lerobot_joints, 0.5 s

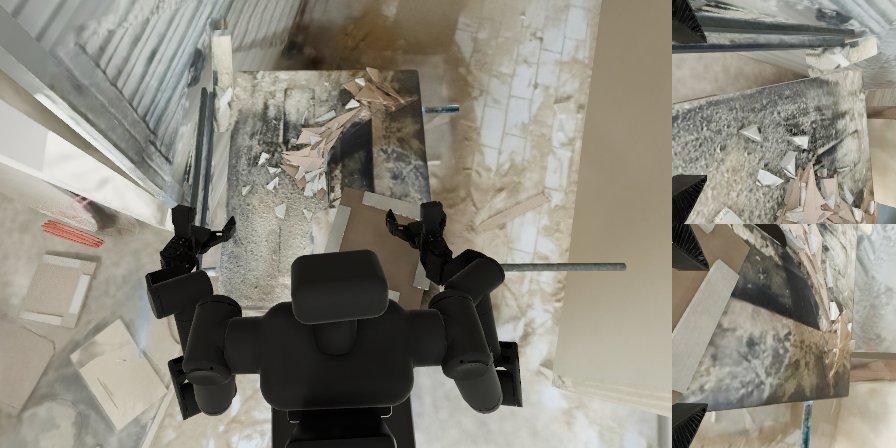R joints 26 -21 -17 -159 -58 71 -28, 371 -214 99, 80 16 -58, 17 -99 -4, 108. L joints 22 13 28 -153 -6 73 -48, 370 336 85, 77 -21 -60, -25 -97 1, 108. Camera -17 -7 1164, 30 0 -95, -2 -100 -1
{"right_j1.pos": 25.7, "right_j2.pos": -21.0, "right_j3.pos": -17.1, "right_j4.pos": -159.3, "right_j5.pos": -57.6, "right_j6.pos": 71.2, "right_j7.pos": -27.7, "right_grip.pos": 100, "left_j1.pos": 21.8, "left_j2.pos": 12.6, "left_j3.pos": 28.0, "left_j4.pos": -152.8, "left_j5.pos": -6.0, "left_j6.pos": 73.1, "left_j7.pos": -47.9, "left_grip.pos": 100}

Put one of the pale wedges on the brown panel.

{"right_j1.pos": 26.2, "right_j2.pos": -34.8, "right_j3.pos": -32.2, "right_j4.pos": -154.9, "right_j5.pos": -74.9, "right_j6.pos": 77.7, "right_j7.pos": -17.7, "right_grip.pos": 100, "left_j1.pos": 15.1, "left_j2.pos": 22.4, "left_j3.pos": 22.5, "left_j4.pos": -148.9, "left_j5.pos": -5.3, "left_j6.pos": 80.5, "left_j7.pos": -49.7, "left_grip.pos": 81}
